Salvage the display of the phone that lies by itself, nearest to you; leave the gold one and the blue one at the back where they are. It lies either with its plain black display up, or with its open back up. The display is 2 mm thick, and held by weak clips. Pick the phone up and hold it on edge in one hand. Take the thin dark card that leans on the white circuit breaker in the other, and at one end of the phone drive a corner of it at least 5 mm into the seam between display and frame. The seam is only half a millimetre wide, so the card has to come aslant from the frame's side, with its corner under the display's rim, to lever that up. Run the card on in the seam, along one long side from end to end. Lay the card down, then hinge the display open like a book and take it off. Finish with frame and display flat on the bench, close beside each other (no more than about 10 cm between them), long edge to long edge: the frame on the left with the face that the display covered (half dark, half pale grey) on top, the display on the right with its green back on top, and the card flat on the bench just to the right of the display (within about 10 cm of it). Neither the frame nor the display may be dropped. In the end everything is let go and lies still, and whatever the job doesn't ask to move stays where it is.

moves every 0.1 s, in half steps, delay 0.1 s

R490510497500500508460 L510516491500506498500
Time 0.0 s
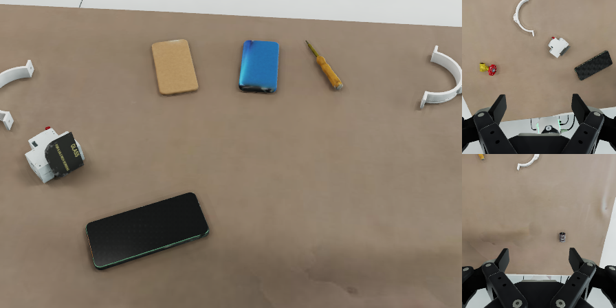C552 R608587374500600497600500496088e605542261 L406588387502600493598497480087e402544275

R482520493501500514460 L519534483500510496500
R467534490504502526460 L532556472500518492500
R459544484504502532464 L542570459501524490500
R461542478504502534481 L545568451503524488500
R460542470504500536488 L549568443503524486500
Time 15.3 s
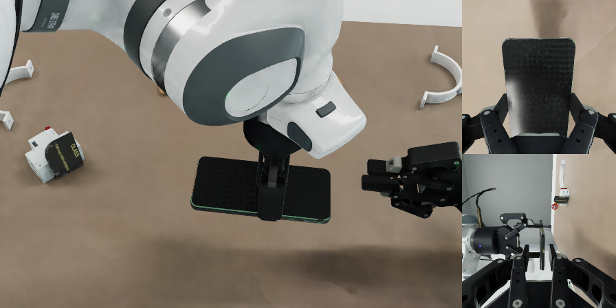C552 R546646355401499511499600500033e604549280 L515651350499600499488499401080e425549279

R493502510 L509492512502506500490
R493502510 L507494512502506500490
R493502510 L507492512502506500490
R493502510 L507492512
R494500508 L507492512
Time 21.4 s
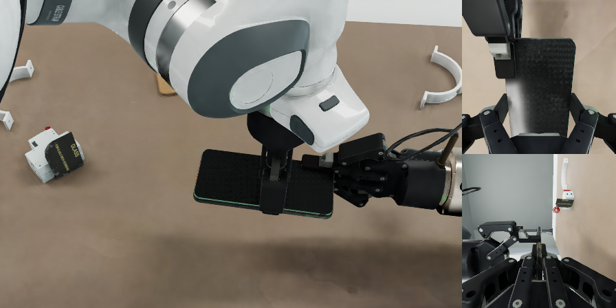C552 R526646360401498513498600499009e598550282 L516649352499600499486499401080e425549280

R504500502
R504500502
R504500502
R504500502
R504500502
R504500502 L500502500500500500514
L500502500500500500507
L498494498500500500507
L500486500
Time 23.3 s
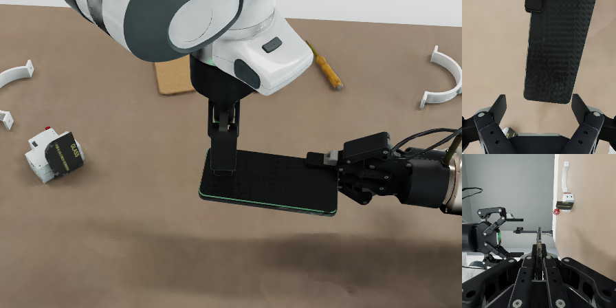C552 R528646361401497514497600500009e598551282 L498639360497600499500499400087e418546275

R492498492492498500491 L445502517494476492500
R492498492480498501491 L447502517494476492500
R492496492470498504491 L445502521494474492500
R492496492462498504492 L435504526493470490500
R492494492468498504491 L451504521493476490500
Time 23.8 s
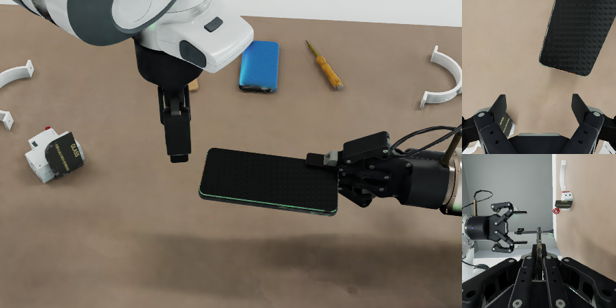C552 R528647361401498514497600493009e598551283 L483640365497600497514497401087e414545273

R492494492462498504491 L447506523493474490500
R492494492454496507491 L445508525495474490500
R491494490446496507491 L436510530495472490500
R491494490458496506491 L453508525495476490500
R489494491456496507491 L452512527495476490460
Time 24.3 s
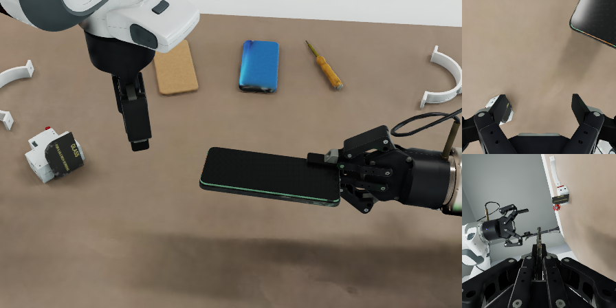C552 R528647361401498515494595471009e598551283 L469642370498600494528494404087e412544273

R489494489452496507491 L450516531497474490460
R489494489444496507491 L442520535497472490460
R489492489456496507491 L458516529497476490465
R489492489456496507491 L454518531497476490480
R489492489452496509491 L452520533497474490489
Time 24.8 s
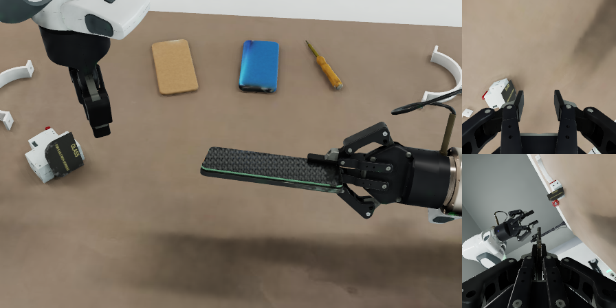C552 R528647361401498515491584447009e598551283 L456645375500600492540493408039e409544273

R489492489444496509491 L442526539497470490500
R487492489456496509491 L458522535497476490500
R487492489452496509491 L456528539498476492500
R487492489448496509491 L456536541498474492500
R489492489444496509491 L455540545498474492500
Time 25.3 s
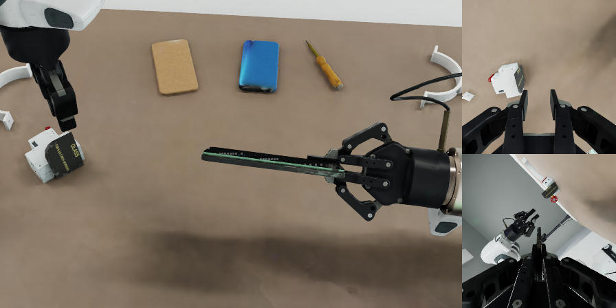C552 R528648361401499515488567427009e598551283 L443647378502600491551491414033e408544275

R489490489435496512491 L460562542497476490500
R489490489429496512491 L470576538497478490500
R489490489443496511491 L488568531498484492500
R489490489445496511491 L503568524498488492500
R489492489448496509491 L515560521500492494500
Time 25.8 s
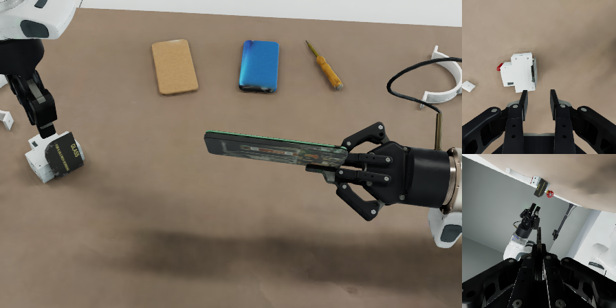C552 R528648362401499515486536408009e599551283 L434656382504599490559490420033e407545279

R489492489448496509491 L519556519500494494500
R487492489460496508492 L519544517500494494500
R487490489466496508491 L521540517500494494500
R487490489472496506491 L521536517502494492500
R489490489474498506492 L523534517502494492500
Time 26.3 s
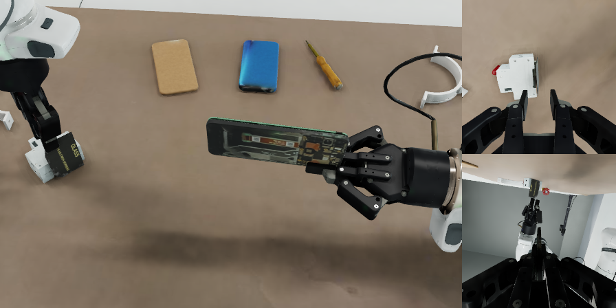C552 R528648361401499515485512402009e599551283 L433664382503599489560489421033e408546282

R489490489476498505491 L523534517502494492500
R489490489480498505491 L521528517500494494500
R489490489486498505491 L523528517500496494500
R489490489490498505491 L523530517500496494500
R489490489492498502491 L523528519502496494500
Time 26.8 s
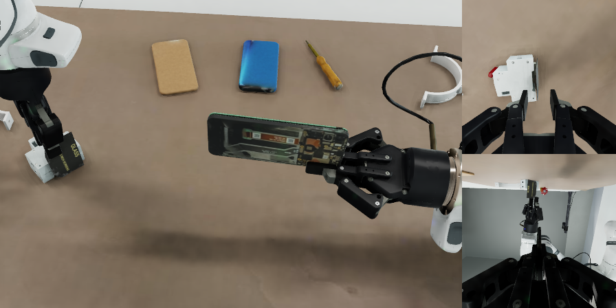C552 R528648361401499514485503401009e599551283 L434667381504599489560489421033e408547283

R489490489492498502492 L521526519502496494500
R489490489492498502492 L521520517502494494500
R489490489492498502492 L521516517502494494500
R489490489492498502491 L521514517500494494500
R489490489492498502492 L521512517500496494500
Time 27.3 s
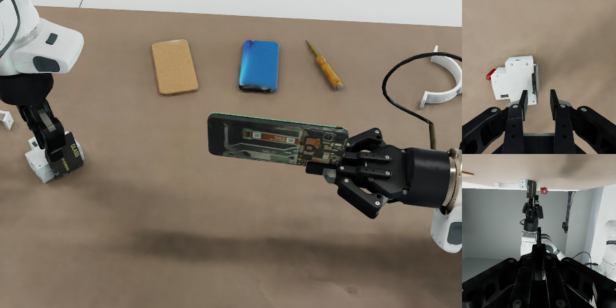C552 R528648361401499514486502401009e599551283 L434669381504599490560489421033e408547284

R489490491494498502491 L521512517500496494500
R491490490 L521512517500494494500
R494490492 L521512517500494494500
R494490492 L521512517500494494500
R494490492 L521512517500494494500
R494490492 L521512517500494494500
R494490492 L517512519500496494500
